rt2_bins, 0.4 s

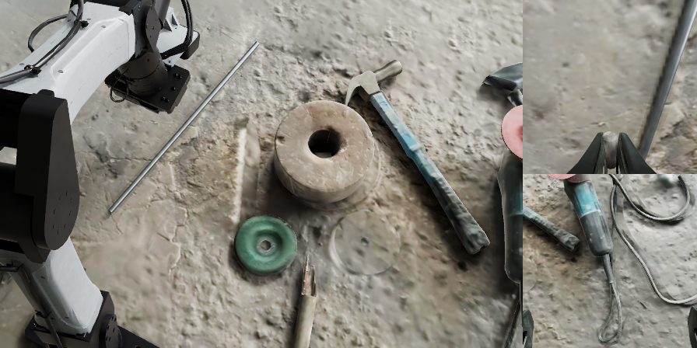R 275 -277 295, 46 1 -89, -3 -100 -2, 98. L 345 323 55, 9 3 -100, 2 -100 -3, 10. Camera 54 6 804, 32 16 -93, 44 -90 0

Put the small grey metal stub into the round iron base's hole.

0 128 128 128 128 128 128 0 134 89 162 136 116 76 255
